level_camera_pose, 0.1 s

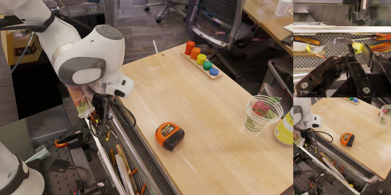R -165 599 438, -23 97 -5, -50 -7 86, 21. Camera 595, 0 74 67, 100 0 0
R459650360477597495450493586021

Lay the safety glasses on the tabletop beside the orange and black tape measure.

R466635362485599493451499587000
